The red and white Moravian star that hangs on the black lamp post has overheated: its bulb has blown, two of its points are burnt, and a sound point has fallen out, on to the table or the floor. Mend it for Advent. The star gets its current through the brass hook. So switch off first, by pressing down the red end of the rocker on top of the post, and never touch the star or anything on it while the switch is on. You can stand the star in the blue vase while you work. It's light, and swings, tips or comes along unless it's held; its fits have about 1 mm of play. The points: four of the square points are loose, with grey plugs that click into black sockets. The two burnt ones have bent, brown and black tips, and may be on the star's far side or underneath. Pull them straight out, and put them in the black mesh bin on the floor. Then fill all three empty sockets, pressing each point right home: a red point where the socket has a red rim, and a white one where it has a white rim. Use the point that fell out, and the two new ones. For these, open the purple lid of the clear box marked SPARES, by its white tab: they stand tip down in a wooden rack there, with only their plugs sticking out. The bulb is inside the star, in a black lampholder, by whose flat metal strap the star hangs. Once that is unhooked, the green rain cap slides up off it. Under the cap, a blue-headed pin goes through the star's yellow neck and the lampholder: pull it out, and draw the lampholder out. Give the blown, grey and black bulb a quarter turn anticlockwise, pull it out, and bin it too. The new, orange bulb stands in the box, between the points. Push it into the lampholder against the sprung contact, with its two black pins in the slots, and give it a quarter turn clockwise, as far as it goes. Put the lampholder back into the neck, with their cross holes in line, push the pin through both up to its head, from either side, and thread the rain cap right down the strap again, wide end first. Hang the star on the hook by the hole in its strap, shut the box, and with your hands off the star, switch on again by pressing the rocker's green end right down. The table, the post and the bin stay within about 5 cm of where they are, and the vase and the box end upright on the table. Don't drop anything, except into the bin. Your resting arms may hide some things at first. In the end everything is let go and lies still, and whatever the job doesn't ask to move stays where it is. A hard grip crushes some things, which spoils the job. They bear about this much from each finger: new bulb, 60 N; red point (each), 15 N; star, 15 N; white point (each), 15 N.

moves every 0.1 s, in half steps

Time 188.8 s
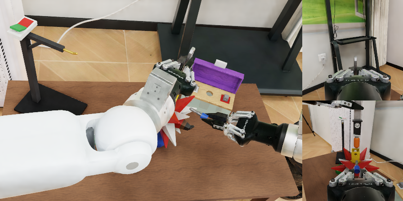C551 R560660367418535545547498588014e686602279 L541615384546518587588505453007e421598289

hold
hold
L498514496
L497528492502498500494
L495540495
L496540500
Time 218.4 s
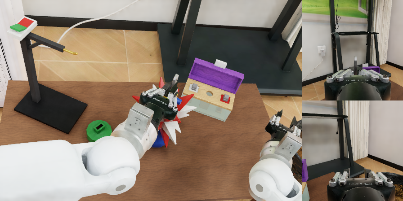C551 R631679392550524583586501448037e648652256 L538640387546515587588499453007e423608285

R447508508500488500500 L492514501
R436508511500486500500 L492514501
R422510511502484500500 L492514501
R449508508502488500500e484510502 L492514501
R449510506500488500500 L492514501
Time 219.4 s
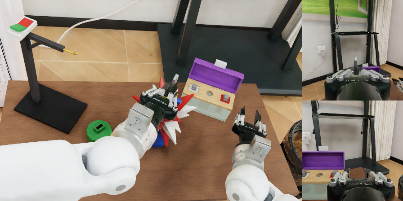C551 R603683396530522593595500469037e642655259 L538640387546515587588499453007e423608285

R430510510502484500500 L492514501
R449508506500488500500 L492514501
R466514514500492500500 L492514501
R476518519500494500500e483508510 L492514501
R484518520e483508508 L492514501
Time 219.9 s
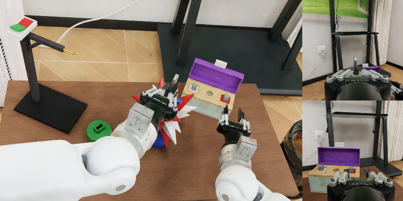C551 R592686399522522595597500478037e639657262 L538640387546515587588499453007e423608285

R488514517502498500500 L492514501
R490510515502496500500 L492514501
R491512511 L492514501
R491510509 L492514501
R491510511500498500500 L492514501
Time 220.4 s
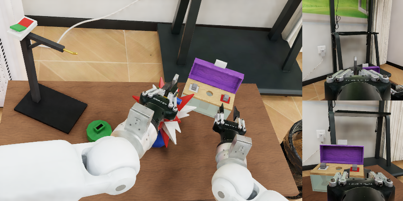C551 R590689401520522596598500479037e637658264 L538640387546515587588499453007e423608285

R489508511 L492514501
R493506507 L492514501
R494502503 L492514501
L492514501
L492514501
L492514501
L492514501
L492514501
L492514501
L492514501
R504504519500498500500 L492514501
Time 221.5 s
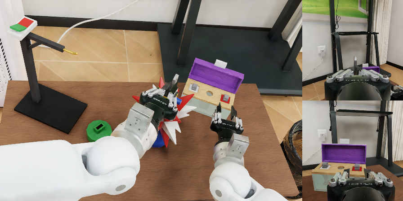C551 R588690403519522596598501481037e636658266 L538640387546515587588499453007e423608285

R506506533 L492514501
R512504534 L492514501
R511504527 L492514501
R507504523 L492514501
R508504521 L492514501
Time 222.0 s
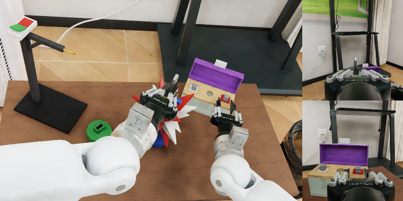C551 R590691410518522596598500481037e636658270 L538640387546515587588499453007e423608285

R506502517 L492514501
R506502515 L492514501
R504502515 L492514501
R506502515 L492514501
R505502513 L492514501
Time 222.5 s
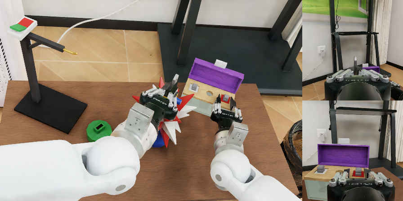C551 R590692413518522596598500481037e635658272 L538640387546515587588499453007e423608285

R505502507 L492514501
L492514501
R502500500500500500495 L492514501
R502500500500500500495 L492514501
R502500500500500500494 L492514501
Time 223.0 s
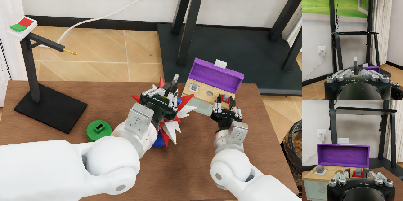C551 R591692414518522596598500481033e635658273 L538640387546515587588499453007e423608285

R502500500500500500494 L492514501
R502500500500500500494 L492514501
R502500500500500500494 L492514501
R502500500500500500494 L492514501
R500500500500500500494 L492514501
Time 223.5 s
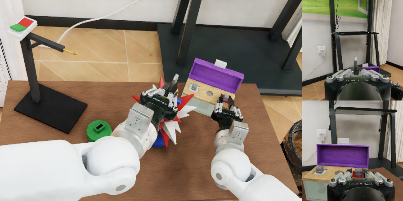C551 R591692414518522596598500481023e635658273 L538640387546515587588499453007e423608285

R500500500500500500494 L492514501
R500500500500500500494 L492514501
R500500500500500500494 L492514501
R498500500500500500494 L492514501
R498502500500500500494 L492514501
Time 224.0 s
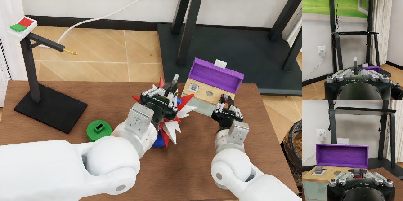C551 R591692414518522596598500481017e635658273 L538640387546515587588499453007e423608285

R498502500500500500495 L492514501
R498502500500500500495 L492514501
R498500500500500500507 L492514501
L492514501
L492514501
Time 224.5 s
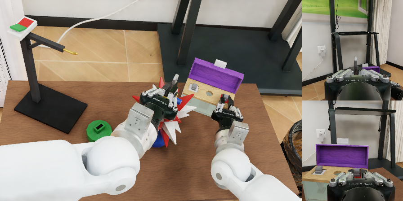C551 R591692414519521596598500481017e635658273 L538640387546515587588499453007e423608285

L492514501
L492514501
L492514501
L492514501
L492514501
R500482500 L492514501
R500462500 L492514501
R502438500 L492514501
R506426501 L494514501
R508420501 L492514501
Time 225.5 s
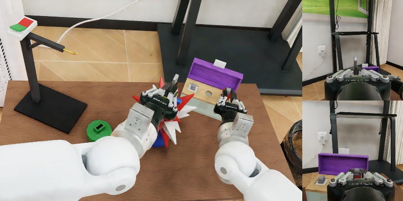C551 R590681414518523596598500482017e637658273 L538640387546515587588499453007e423608285

R506418503 L492514501
R501432476 L492514501
R498448449 L492514501
R496472449 L492514501
R486494448490492497500 L492514501
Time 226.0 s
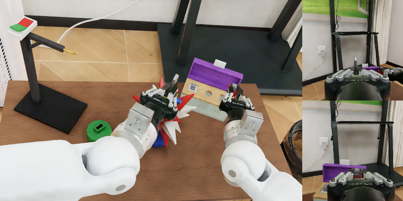C551 R588670406517523596598500482017e639657269 L538640387546515587588499453007e423608285

R479510439480488496500e517492460 L492514501
R484508448482490496500e512494463 L492514501
R483510458480488498500 L492514501
R479516459474484495500 L492514501
R477516457473482493500 L492514501
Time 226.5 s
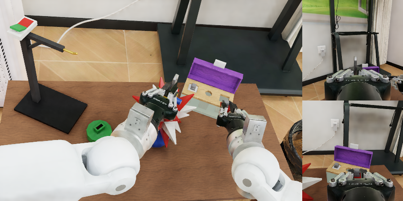C551 R583675393508541591600493495017e643655263 L538640387546515587588499453007e423608285

R477516459473480493500 L492514501
R476516461472480495500e538478533 L492514501
R478514463472482495500e550470556 L492514501
R478510467475482491500 L492514501
R476512467475480491500 L492514501
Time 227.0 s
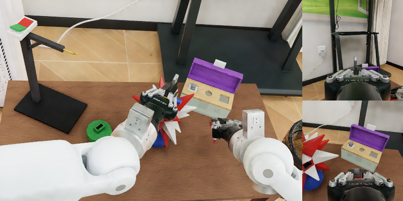C551 R574682379494567574598491517017e653648275 L538640387546515587588499453007e423608285

R476514467473480491500e567424615 L492514501
R480512467475480489500e553420615 L492514501
R479510471475478489500 L492514501
R477514469473480491500 L492514501
R479514473475482491500 L492514501
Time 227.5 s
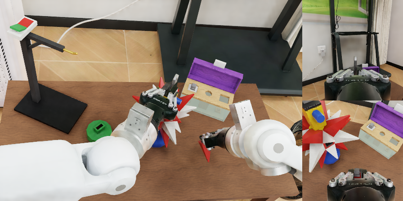C551 R567688367487585550592492537017e662631300 L538640387546515587588499453007e423608285

R479518471475480491500e507418595 L492514501
R481518472475480491500e501412595 L492514501
R483518474475482489500 L492514501
R481520474473482491500 L492514501
R475522471473480493500e469398595 L492514501
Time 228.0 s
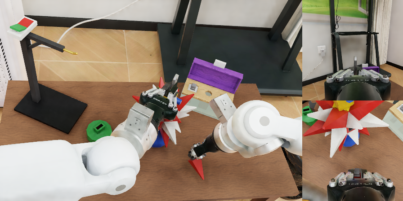C551 R561693357485596525585499553017e660614320 L538640387546515587588499453007e423608285

R486530482479484491500e465412578 L492514501
R493536493487488492500 L492514501
R495536491489492495500 L492514501
R498530498495496495500e477474527 L492514501
R501526506e484476520 L492514501
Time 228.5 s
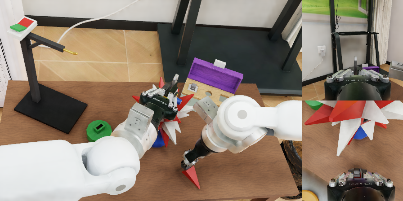C551 R558701352487599510579504562017e653600333 L538640387546515587588499453007e423608285

R503522506 L492514501
R504518504 L492514501
R502514504e490476515 L492514501
R500514502e486466518 L492514501
R503512506 L492514501
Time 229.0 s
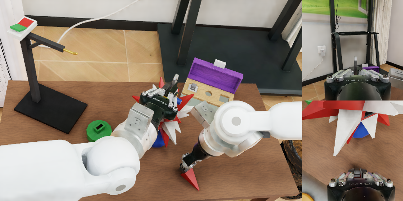C551 R558705352488599510578503562016e650596337 L538640387546515587588499453007e423608285

R504514504 L492514501
R502510504e488474515 L492514501
R502504502e488472513 L492514501
R504498504 L492514501
R502498504 L492514501
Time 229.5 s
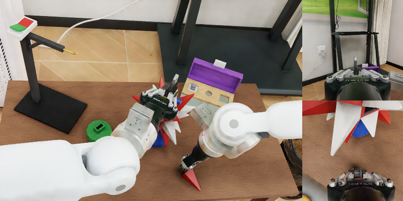C551 R558707352488599510578503562016e648593339 L538640387546515587588499453007e423608285

L492514501
R500498504 L492514501
R500498504 L492514501
L492514501
L492514501
L492514501
L492514501
L492514501
R500500500500500500529 L492514501
R500500500500500500529 L492514501
R500500500500500500521 L492514501
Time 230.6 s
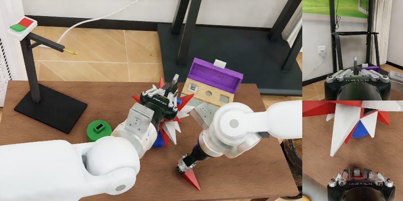C551 R558707353488599511579503562041e648592338 L538640387546515587588499453007e423608285

R500500500500500500506 L492514501
L492514501
L492514501
L492514501
R505462495505500505500 L492514501
R511422489509502507500 L492514501
R510442483520500516500 L492514501
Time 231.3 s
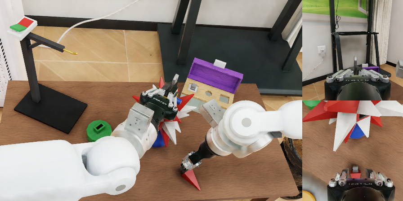C551 R560701352486598514579502561044e652590336 L538640387546515587588499453007e423608285

R506482481528500521500e560494455 L492514501
R517514458524500521500e556510450 L492514501
R517516458526498521500 L492514501
R519518458526500521500 L492514501
R517520458524502521500 L492514501
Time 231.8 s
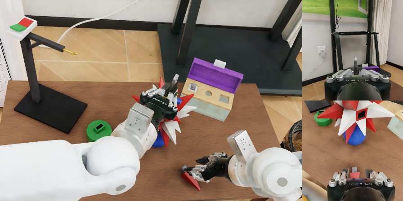C551 R561699351465582545579500561044e667593323 L538640387546515587588499453007e423608285

R517522460524500521500 L492514501
R519522460524500521500 L492514501
R521524462524502521500 L492514501
R522528464524502519500 L492514501
R522528468522502517500e508546467 L492514501
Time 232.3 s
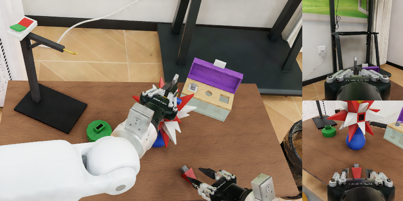C551 R563701346450559564579501561044e672601314 L538640387546515587588499453007e423608285

R519526472518502514500e503542472 L492514501
R517522478515502512500 L492514501
R512518481515500510500 L492514501
R510516481517500512500 L492514501
R510518481517500512500 L492514501
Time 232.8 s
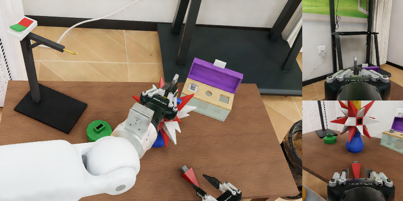C551 R566703343445540573580500560044e671609309 L538640387546515587588499453007e423608285

R508518483509500507500e499534474 L492514501
R503514488e505518478 L492514501
R502504496 L492514501
L492514501
L492514501
L492514501
L492514501
L492514501
L492514501
L492514501
R491506511500494500500 L492514501
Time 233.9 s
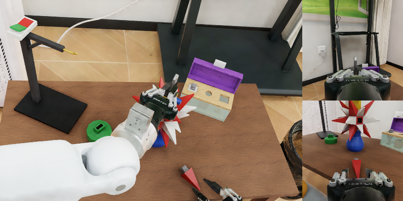C551 R567705341444537574580500560044e671613307 L538640387546515587588499453007e423608285

R483512522500492500500 L492514501
R485510528502494500500 L492514501
R485506522502494500500e501506494 L492514501
R488504519e503508488 L492514501
R494504517 L492514501
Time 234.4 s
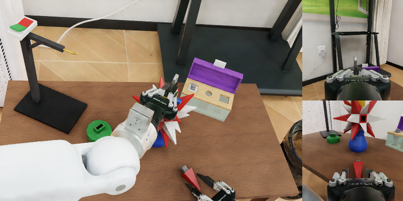C551 R563708346440537571576500565044e670614307 L538640387546515587588499453007e423608285

R495504511 L492514501
R491504509 L492514501
R491506511 L492514501
R488504513e499512490 L492514501
R493502511e504510486 L492514501
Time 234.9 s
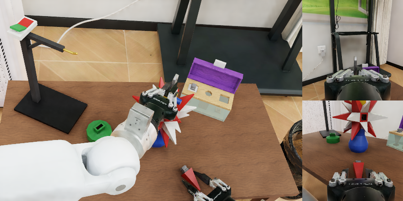C551 R561709348439537571576500565044e670615307 L538640387546515587588499453007e423608285

R499502506 L492514501
L492514501
R502500500500500500495 L492514501
R500500502500500500495 L492514501
R500500502500500500492 L492514501
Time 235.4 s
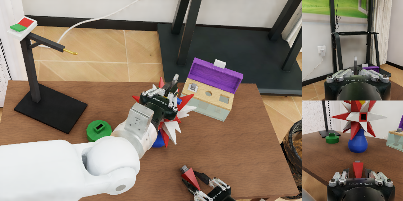C551 R561709348440537571576500565039e670616306 L538640387546515587588499453007e423608285

R500500502500500500492 L492514501
R500500500500500500492 L492514501
R500500500500500500492 L492514501
R500500500500500500492 L492514501
R500500500500500500492 L492514501
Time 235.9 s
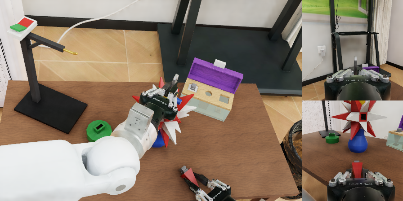C551 R561709348440537571576500565027e670616306 L538640387546515587588499453007e423608285

R500500500500500500492 L492514501
R500500500500500500492 L492514501
R500500500500500500495 L492514501
R500500500500500500495 L492514501
R500500500500500500506 L492514501
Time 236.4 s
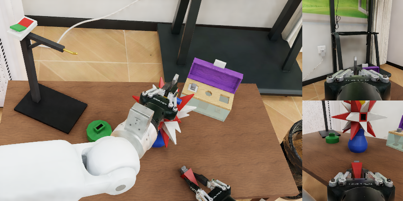C551 R561709349440537571576500565025e671614306 L538640387546515587588499453007e423608285

L492514501
L492514501
L492514501
L492514501
L492514501
L492514501
L492514501
R501458506500496498500 L492514501
R503416510498492498500 L492514501
R507398529496482496500 L492514501
R511408542493474491500e555398462 L492514501
R519414559495472489500e548408455 L492514501
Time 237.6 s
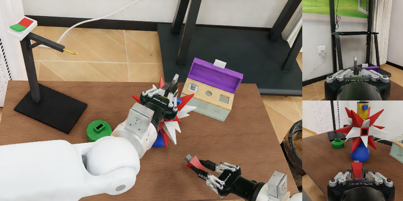C551 R562693352432545557564500577025e679598302 L538640387546515587588499453007e423608285

R519416563495470491500 L492514501
R512422566495470491500 L492514501
R506422573497472490500 L492514501
R491448557501484494500 L492514501
R483472540 L492514501
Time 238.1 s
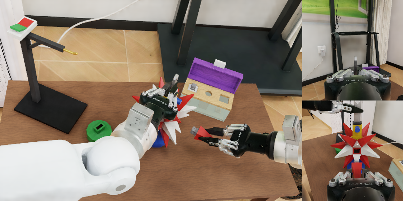C551 R563678365424552540547500588025e683587298 L538640387546515587588499453007e423608285

R478496514 L494514501
R480496512 L492514501
R485496510 L492514501
R485496508 L492514501
R487498509 L492514501
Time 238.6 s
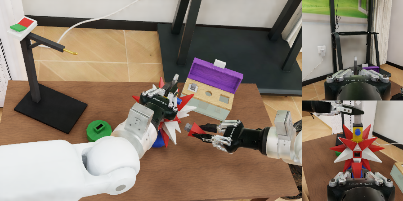C551 R560678367424552539546501589025e682589302 L538640387546515587588499453007e423608285

R487496511500498498500 L492514501
R489498509 L492514501
R493494505 L492514501
L492514501
L492514501
L492514501
L492514501
L492514501
L492514501
L492514501
R494500503 L492514501
R489500507502502500500 L492514501
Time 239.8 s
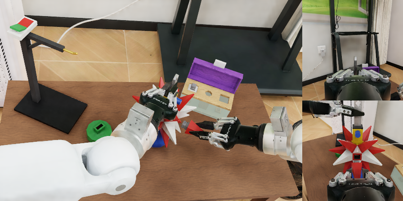C551 R557677369425553539546500589025e680589304 L538640387546515587588499453007e423608285

R487500507 L492514501
R487500505502502500500 L492514501
R485502504 L492514501
R486502502500502500500 L492514501
R487502505 L492514501
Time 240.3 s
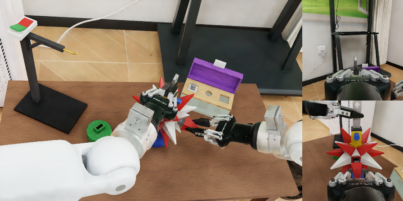C551 R555677371426552542548498588025e679590306 L538640387546515587588499453007e423608285

R485500504 L492514501
R488500503 L492514501
R489502507 L492514501
R487502509 L492514501
R487500507 L492514501
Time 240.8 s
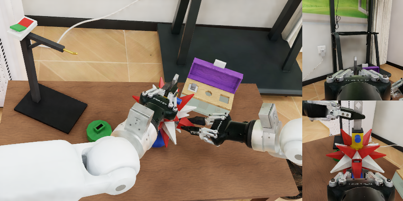C551 R552677372426552541548499588025e678591309 L538640387546515587588499453007e423608285

R489500507 L492514501
R487500507 L492514501
R485500506 L492514501
R485498506 L492514501
R485498506 L492514501
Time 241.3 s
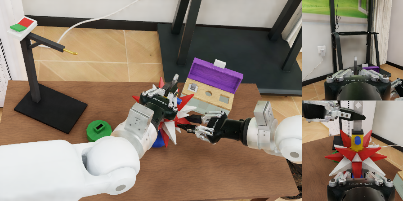C551 R549678373426553542548499588025e676592311 L538640387546515587588499453007e423608285

R485498506 L494514501
R485498506 L492514501
R500500500 L494514499
R500500500 L496514498
L498514498
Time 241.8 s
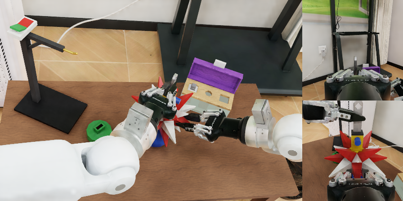C551 R548677374426553542548499588025e675593312 L537640387546515588589499454007e423608285

L496514498
L496514498
R498500500500500500514 L496514498
R498500500500500500509 L496514498
R500500500500500500506 L496514498
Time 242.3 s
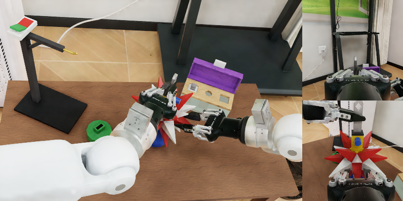C551 R548677374426553542548499588034e675593312 L537640387546515588589499454007e423608285

L496514498
L496512498
L496512498
R526490487 L496514498
R547482475 L496514498
R556480472 L496514498
R534486482 L496514498
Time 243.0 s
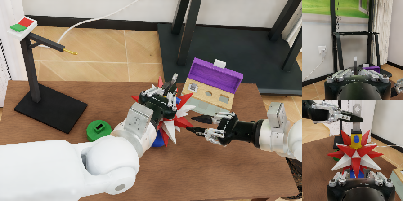C551 R556674371426553542548499588035e680589304 L537640387546515588589499454007e423608285

R528494485 L496514498
R528496483 L496514498
R530500483 L496514498
R524500485 L496514498
R518502486 L496512498
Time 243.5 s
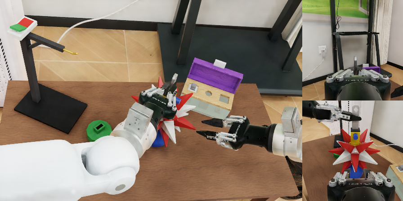C551 R562673368426552542548498588035e683586298 L537640387546515588589499454007e423608285

R516502488 L496512498
R513502489 L496514498
R513502489 L496514498
R514502487 L496514498
R511502489 L496514498
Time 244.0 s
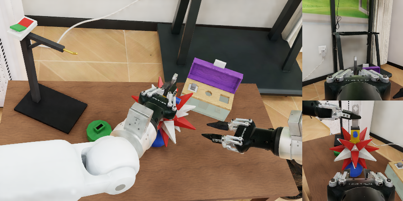C551 R566673366426552542548498588035e685585295 L537640387546515588589499454007e423608285

R507502493 L496512498
R502502496 L496514498
R500502496 L496514498
R500502496 L496514498
L496512498
L496514498
L496514498
L496514498
L496512498
L496512498
L496490500500500500494
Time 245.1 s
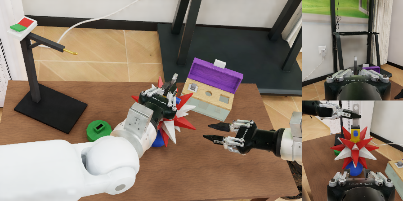C551 R566674365426553542548499588035e685585294 L537640387546515588589499454007e423608285

L494468501502500498494
L504464500502494496494
L514462498502488496494
L523470497502480496494
L518478500502472498494
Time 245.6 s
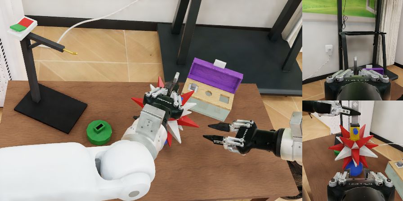C551 R566674365426553542548499588035e685585294 L538638386535517592594499465007e427612289

L514482504504468498494
L507480507504466496494e574576535
L499482510504464496494e582582524
L495482511504462496494
L488482513504462498494
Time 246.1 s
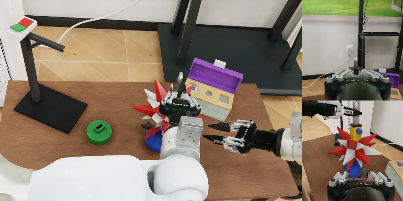C551 R566674365426553542548499588035e685585294 L538638386508516598600499492007e445629297

L484484512504464498494e596594475
L481494510504470498494e586606434
L473514503498474496494
L475512503498482498494
L483502506502490498494e527532461
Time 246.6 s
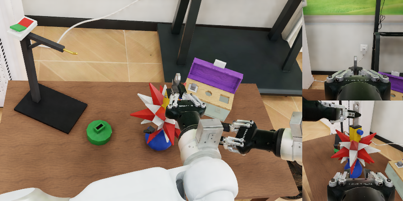C551 R566674365426553542548499588035e685585294 L535639386486516598599499514007e463647288

L485500506504494498494e519530456
L483506504502494498494
L481506504
L483502504e516522464
L487500505e524526452
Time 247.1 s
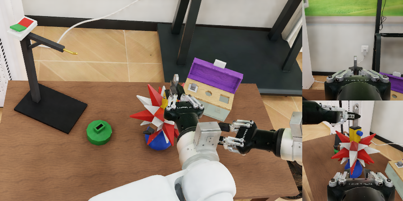C551 R566674365426553542548499588035e685585294 L534640386485515598599499515007e466652280

L487500505
L487502505
L489504505e518516466
L489502505e518516468
L488504503
